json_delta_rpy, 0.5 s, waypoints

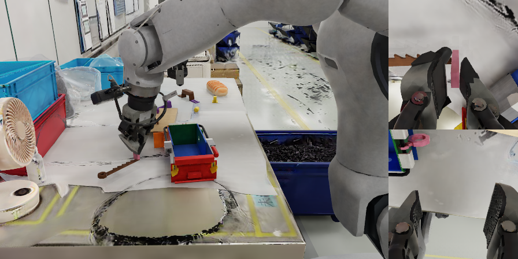R 474 -155 168, 0 0 -100, 14 -99 0, 63. L 571 68 64, 19 -17 -97, -66 -75 0, 7. Camera 447 791 400, -2 -93 -38, -100 2 0

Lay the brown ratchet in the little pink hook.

{"right": {"grip": 0.51}, "left": {"position": {"x": -14.3, "y": 65.6, "z": -1.8}, "rotation": {"roll": -0.1, "pitch": -0.1, "yaw": -6.7}, "grip": 0.00}}
